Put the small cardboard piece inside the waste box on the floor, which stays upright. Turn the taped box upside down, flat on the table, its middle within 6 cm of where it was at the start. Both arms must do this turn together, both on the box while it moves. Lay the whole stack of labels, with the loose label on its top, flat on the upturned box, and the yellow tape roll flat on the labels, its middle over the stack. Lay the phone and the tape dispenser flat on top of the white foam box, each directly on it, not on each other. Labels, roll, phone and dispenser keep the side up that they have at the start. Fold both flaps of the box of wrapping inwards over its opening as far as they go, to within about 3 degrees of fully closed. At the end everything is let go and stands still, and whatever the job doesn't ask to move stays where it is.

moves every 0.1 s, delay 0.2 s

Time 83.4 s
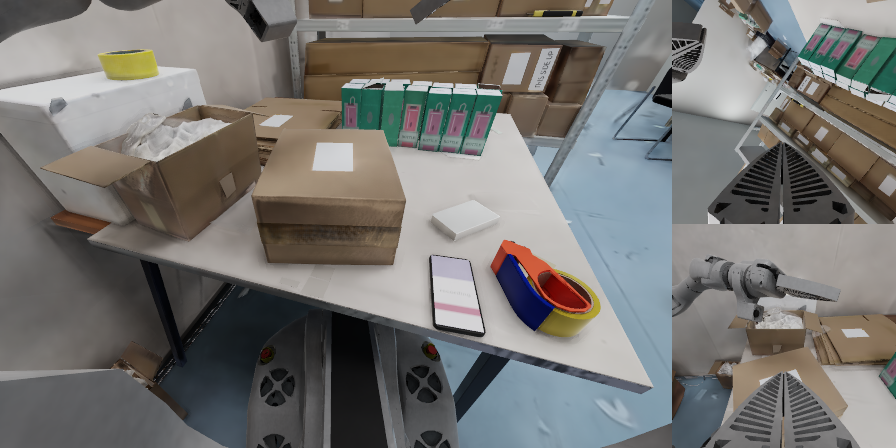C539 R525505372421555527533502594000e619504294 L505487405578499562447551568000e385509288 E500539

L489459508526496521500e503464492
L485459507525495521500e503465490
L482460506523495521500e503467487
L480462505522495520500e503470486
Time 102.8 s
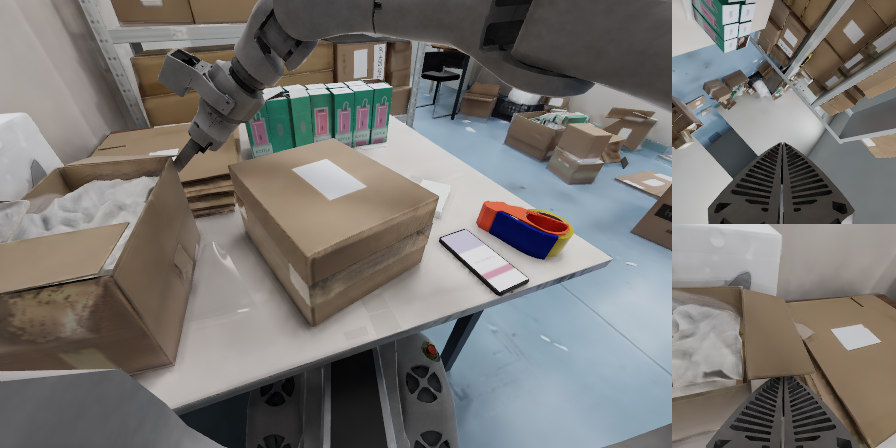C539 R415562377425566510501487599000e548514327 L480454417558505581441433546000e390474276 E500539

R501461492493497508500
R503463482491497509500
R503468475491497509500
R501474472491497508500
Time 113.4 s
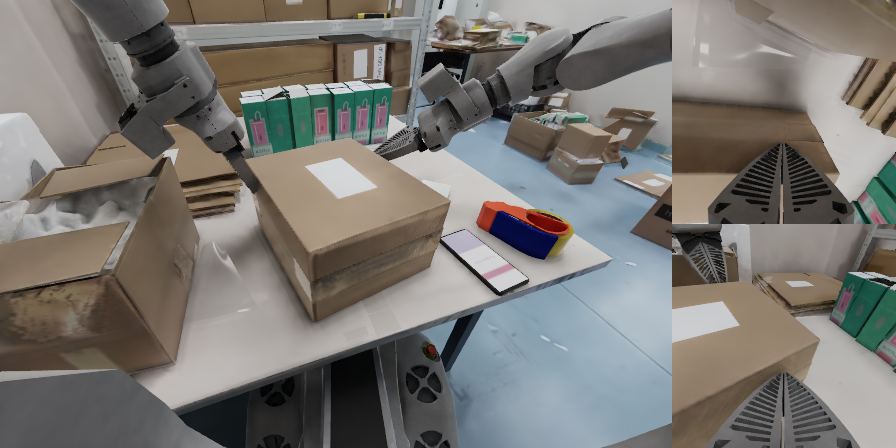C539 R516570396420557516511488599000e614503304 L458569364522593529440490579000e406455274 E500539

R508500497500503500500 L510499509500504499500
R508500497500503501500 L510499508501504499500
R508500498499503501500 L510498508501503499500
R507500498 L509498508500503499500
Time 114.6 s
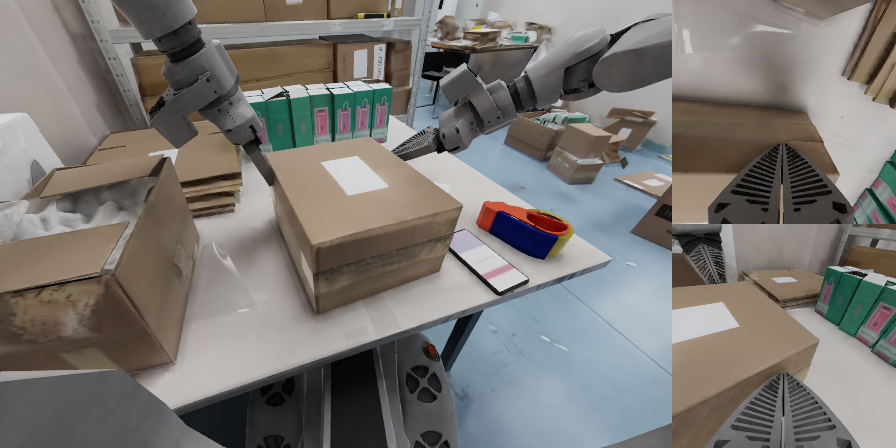C539 R526570395422557525522488597000e621503296 L465569370525593526448490585000e411455280 E500539

R503503500 L499499500
R503504500 L498499500
R502504500 L498499500
R502503499 L497500500
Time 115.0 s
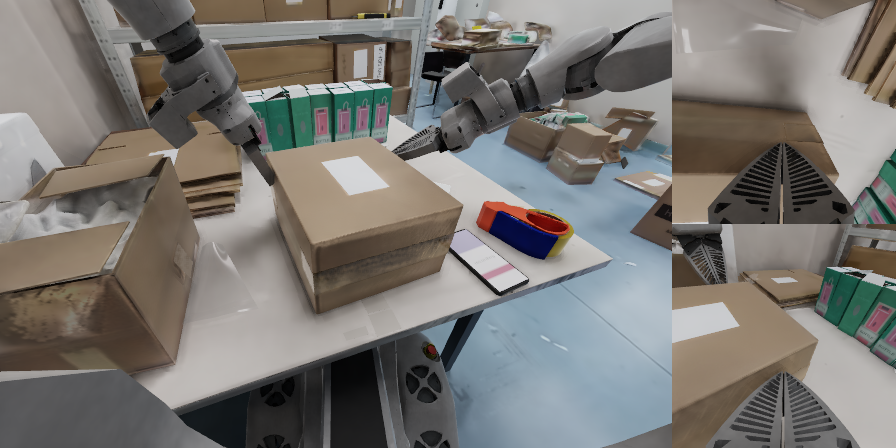C539 R527570396422557524522488597000e621503296 L464569370526593527448490585000e410455280 E500539

R502503499 L497500500
R503503500 L497501499
R503504500 L497501499
R503504500 L496500499
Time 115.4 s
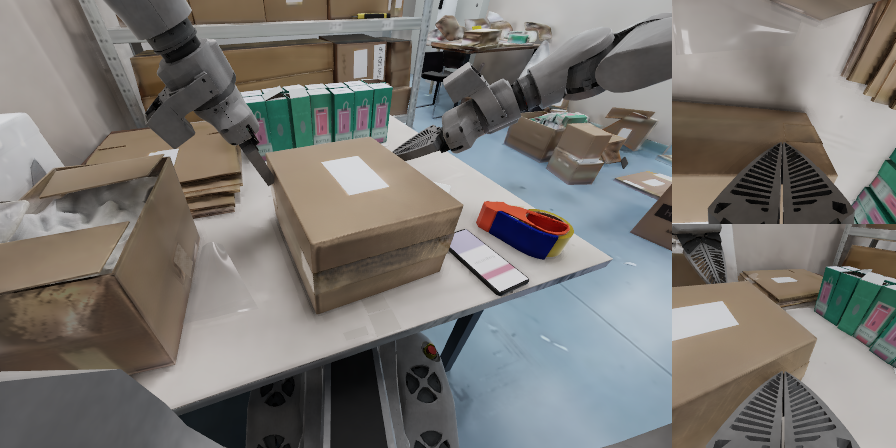C539 R528570396422557524522488597000e621503296 L464569370526593527448490585000e409455279 E500539

R503504500 L496500500
R503503500 L496500500
R502503499 L497501499
R501503499 L497501499
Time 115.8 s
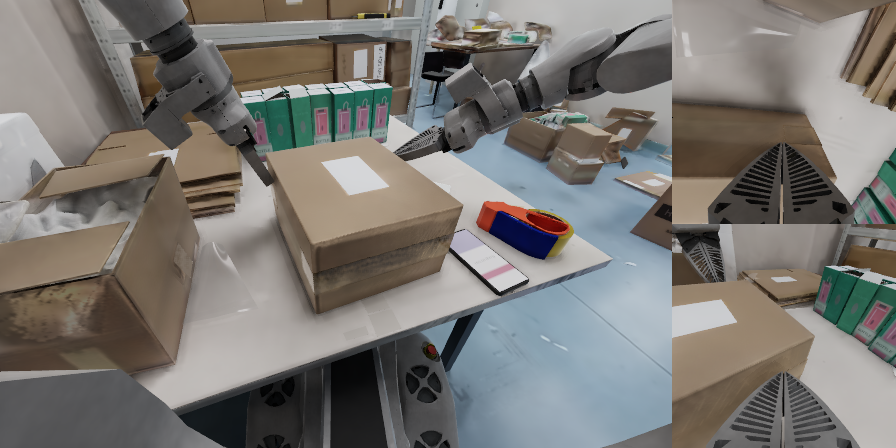C539 R529570396422557524522488597000e621504296 L463569369526593527448490585000e409455279 E500539

R501503499 L498501500
R501503499
R501503499
R501503500
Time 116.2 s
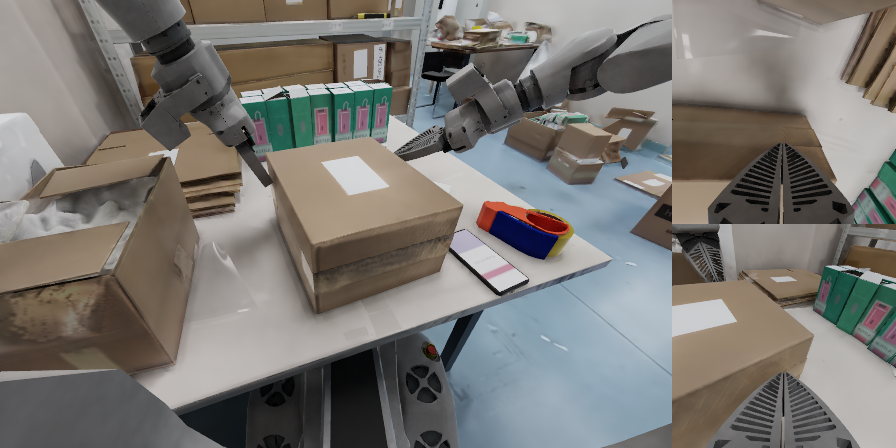C539 R529570397422557524522488597000e621504296 L462569369526593527448490585000e408456279 E500539

hold
hold
hold
hold
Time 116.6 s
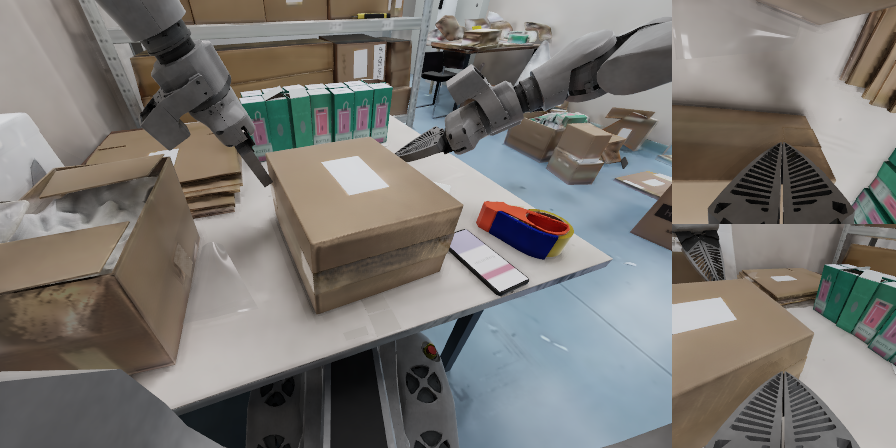C539 R529571397422557524522489597000e621504296 L462569369526593527448490585000e408456278 E500539

R500503500 L500503500503503502500
R500507500 L500507499506505505500
R500512500 L500510499506504505500
R500515500 L500512499505503504500
R500517500500500501500 L500514500505503503500
R500513500 L501512500504503502500
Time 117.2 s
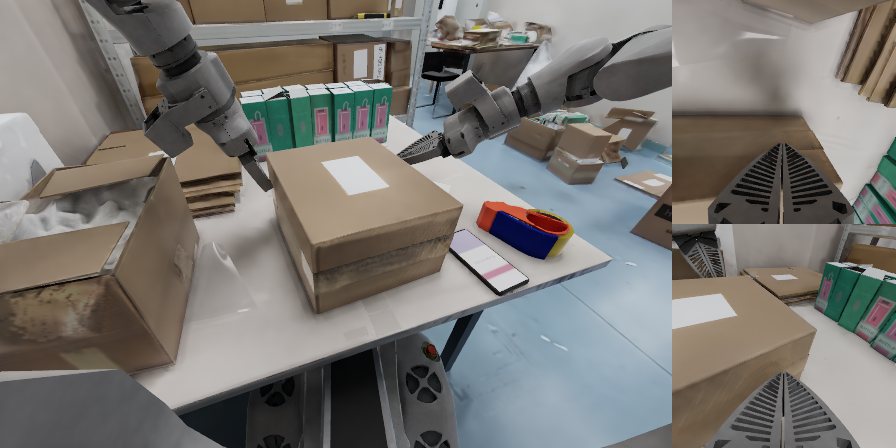C539 R529574396421557524521489597000e621505296 L462573369522592532454481587000e407456278 E500539

R501514500 L501512499502502501500
R501514501 L501514499502502502500
R500516501 L501516499502502502500
R500516500500499500500 L501516499502502502500
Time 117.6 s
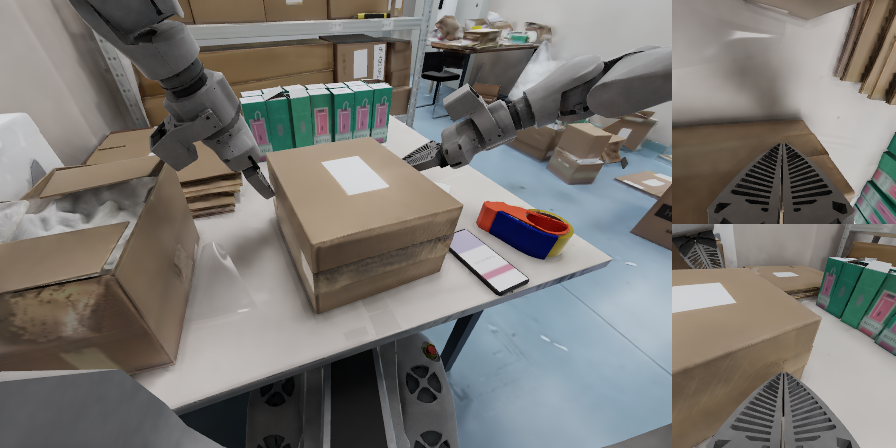C539 R529579396421556524521489597000e620508297 L462577369521591535457476587000e406457278 E500539

R500516500 L500516499
R500513500 L500513499501501501500
R499512500501500501500 L500513500501501501500
R499513501 L500514500502501501500
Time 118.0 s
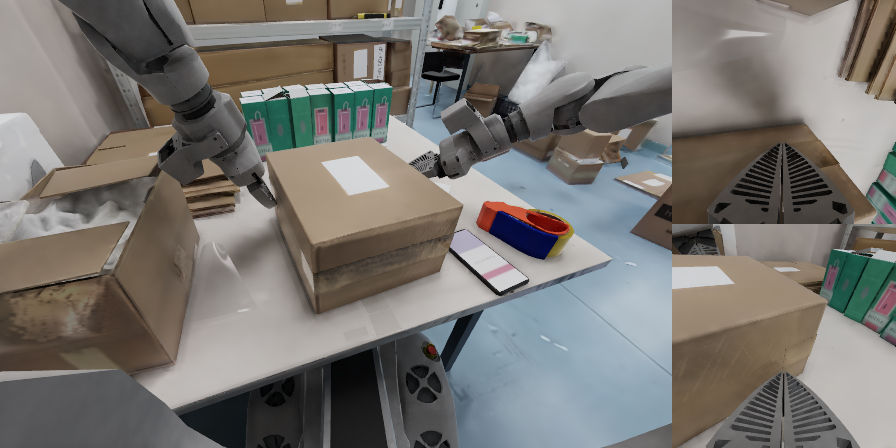C539 R529585396421556523520489597000e620510298 L462583369519591537460473587000e406459281 E500539

R500515501 L500516499501501501500
R500515501 L501516498501501501500
R499515501501499501500 L500516499501501502500
R499514501 L500517499
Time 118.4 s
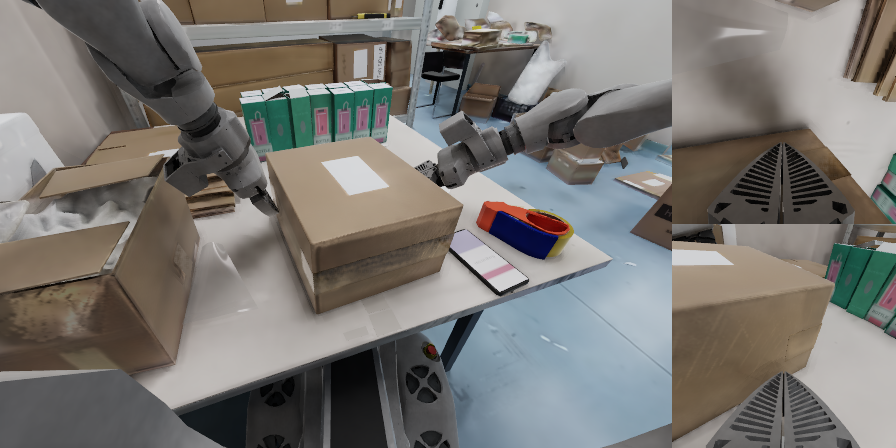C539 R529591395420555523520489597000e620513299 L463588369519590539461471587000e406461283 E500539

R499510500 L500511500
R494503498 L506504501
R488497497 L511499504
R488497497 L511499505
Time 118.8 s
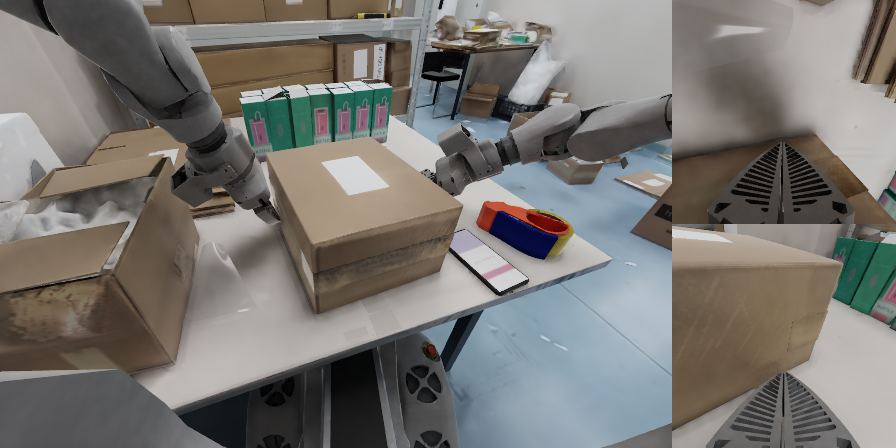C539 R529595395419555523519488597000e619516300 L463593369518590539463470588000e407462286 E500539

R491493499 L509495506
R489489499499500500500 L509490507
R486470505499502499500 L504471515503501499500
R484454511499504499500 L499455523505501498500
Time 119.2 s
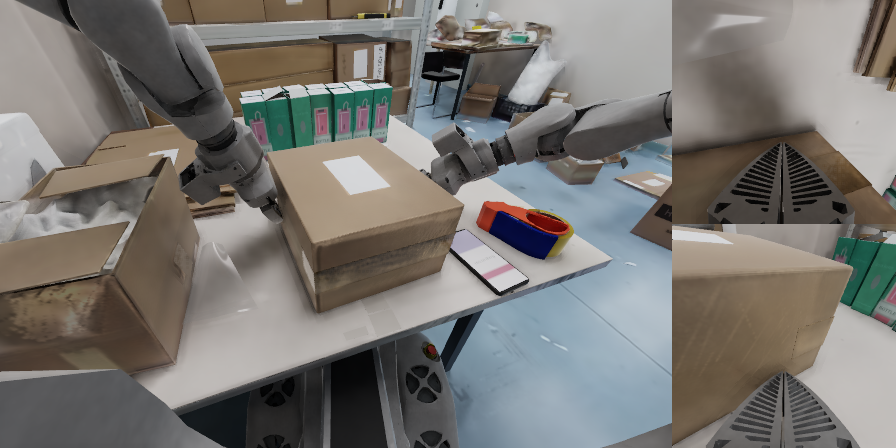C539 R526595395420556523520488597000e619514300 L465593370516591538463470588000e409461288 E500539

R483443514500504499500 L496444530507501498500
R482442513499504498500 L495443530507501497500
R481442515499504498500 L495443530507501497500
R481443515500504499500 L495445530506501497500
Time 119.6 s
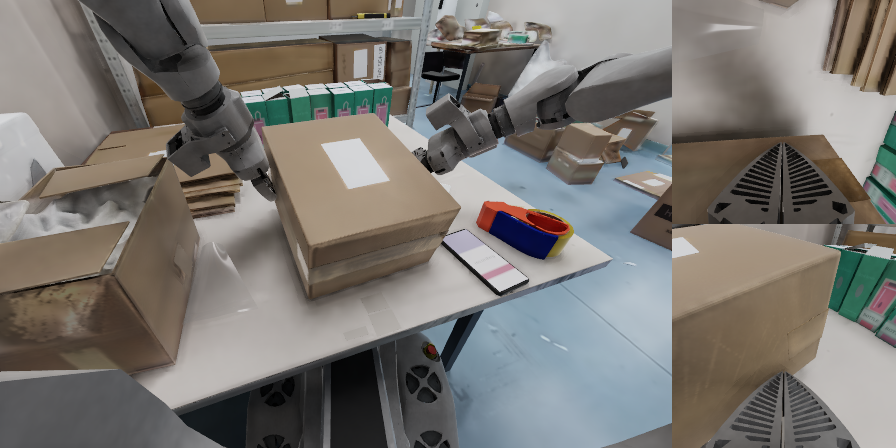C539 R524581400424559528527490596000e618506300 L462579376517590541463467587000e409458283 E500539

R481444516500504499500 L495446531506501498500
R482445517499504498500 L497445532506502498500
R484448513499504498500 L500448526506502498500
R485452507499503499500 L501452520506502497500
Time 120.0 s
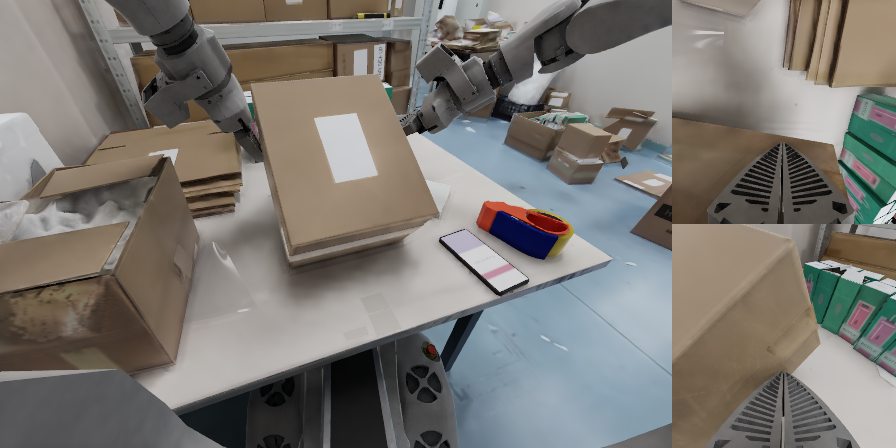C539 R519562407429563533535491593000e614495302 L457561386518587546463463585000e409454277 E500539

R490465497 L506466506504502497500
R493478488500500501500 L510478496503501498500
R495486482 L511486489502501498500
R495486482499500501500 L511487488502501498500
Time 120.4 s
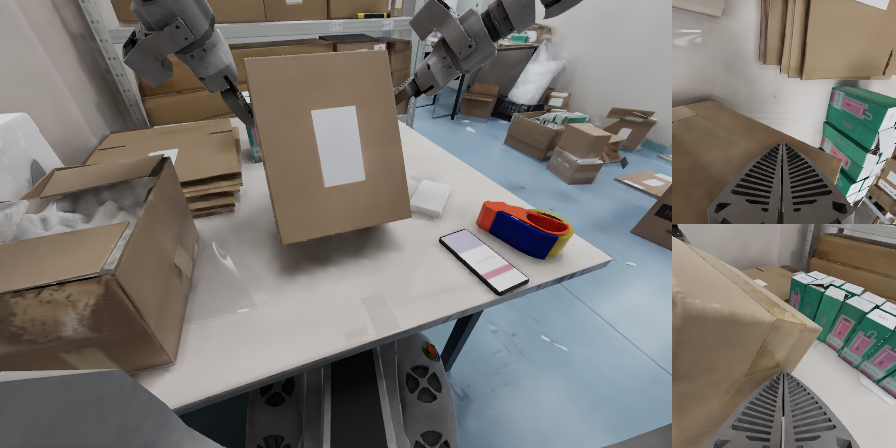C539 R518549410433565536539490591000e609487303 L455548391519585550464459584000e409452273 E500539

R496486482 L511486488502501498500
R494489487 L510489493
R495491487 L510492492
R496493484 L511493489
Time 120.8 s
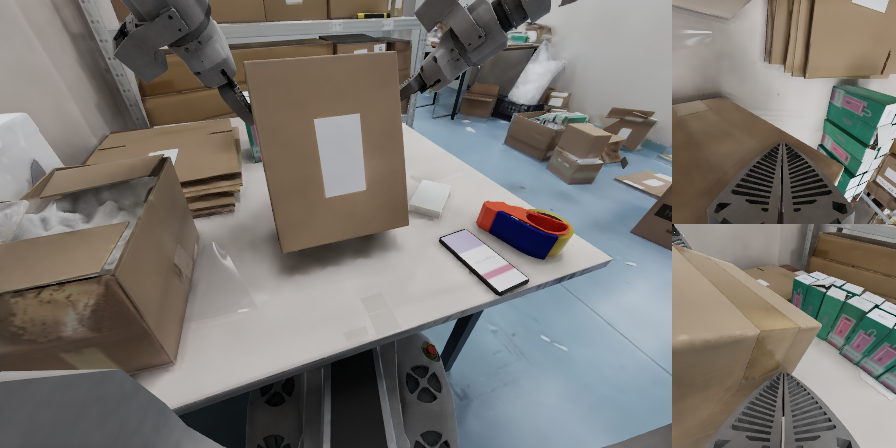C539 R519546405434566536540490591000e612485299 L456545386520584551463458583000e408452269 E500539

R496493480500500501500 L511493486
R497493480 L512493485
R497494479 L512494485502501498500
R497494480 L511494485
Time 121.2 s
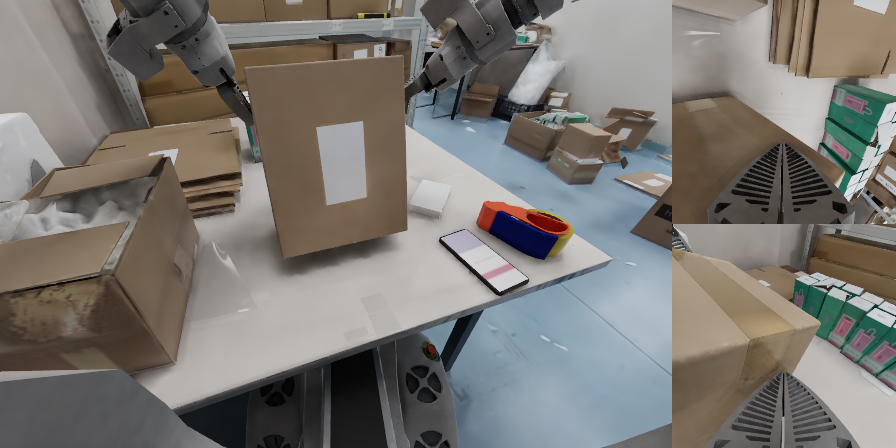C539 R520545402434566537541490591000e614484295 L457544383520584551463458583000e407451266 E500539

R496495484 L510494488
R496494484 L510494489
R497494482499499501500 L511494488
R497494480 L511493487
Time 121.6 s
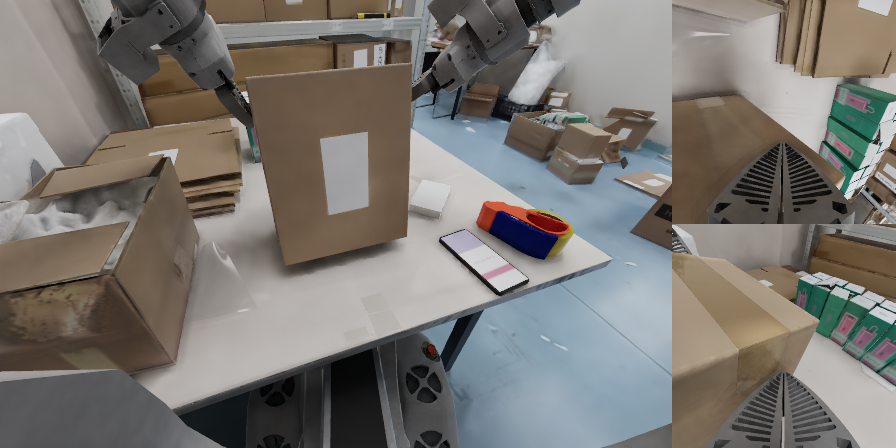C539 R522544396434566537542490590000e618484291 L459543377520583552463457583000e405452261 E500539

R496494481 L511493487
R493491491500500501500 L508491498501502499500
R490489501 L505488509502503499500
R488486506 L503486516502503499500
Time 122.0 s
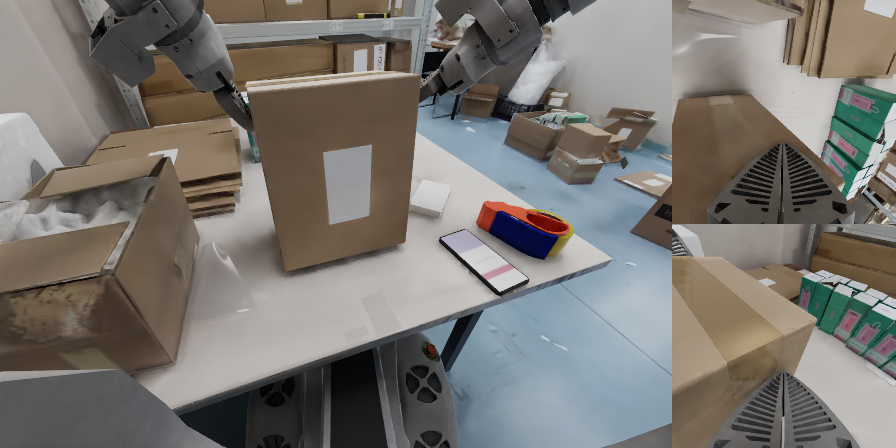C539 R523544391435567537542491590000e620484287 L460543372520584551463458583000e404451259 E500539

R489490504 L505490511501502498500
R489491503499499502500 L504491511
R488490505 L502490513
R487489507500500502500 L502489516502502499500
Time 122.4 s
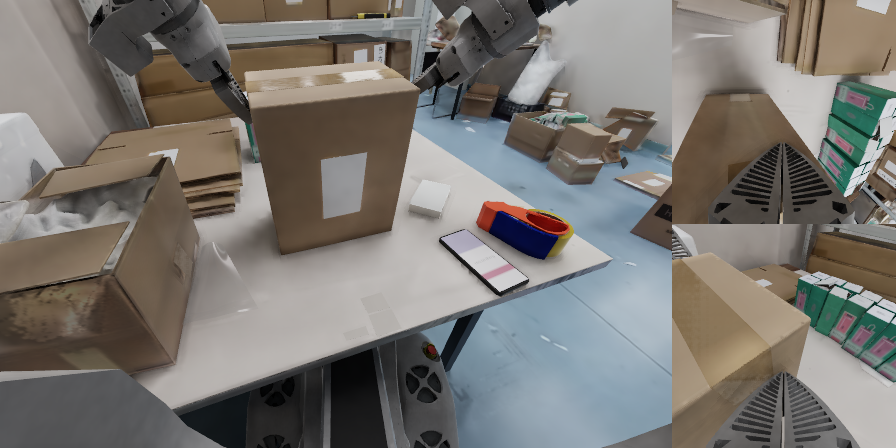C539 R523542394436567538543490590000e618483289 L459540376521583551465458583000e405451260 E500539

R487490507 L502490516501503499500
R488491503 L504493511
R488490503 L504492511
R488489505 L503491512
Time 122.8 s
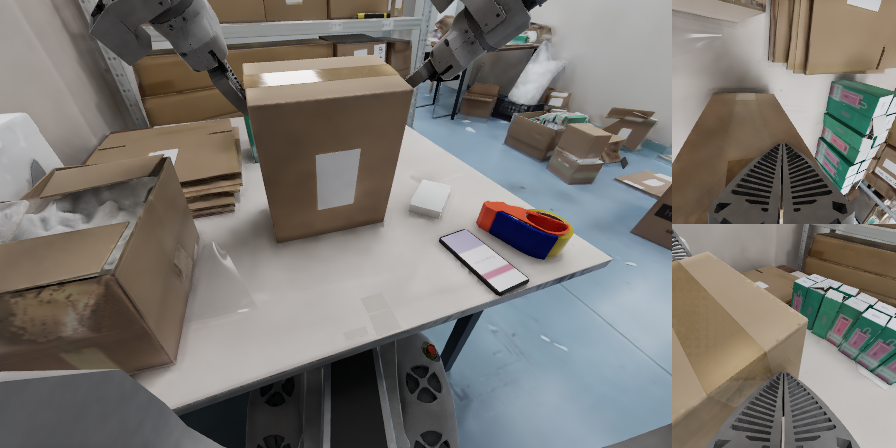C539 R521540398436567539544490589000e616481292 L457538380521583551466457584000e406451262 E500539

R487488507500499501500 L502490515
R487489507500500501500 L503490515501502499500
R488491503 L504491510502502499500
R488491504 L505491510502503499500
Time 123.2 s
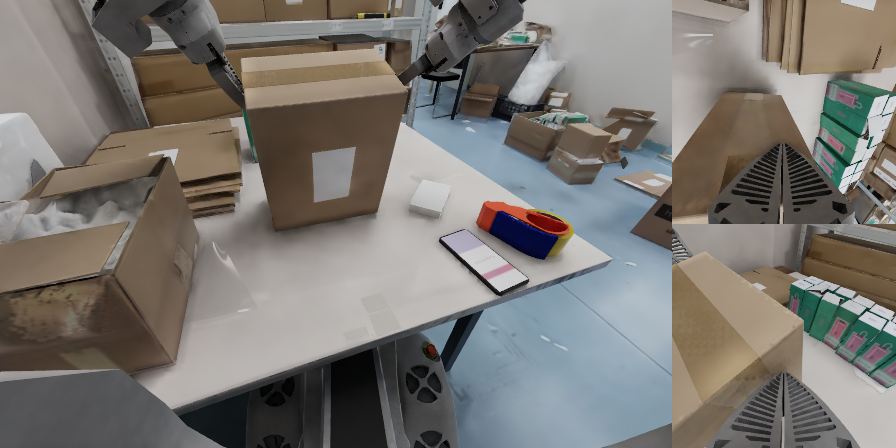C539 R520538402437567539545490589000e613480295 L455536385522583551466458584000e407451265 E500539

R488490506 L504490513501503499500
R486488507500499502500 L502490515
R486488507 L502490515
R488490503 L505491510
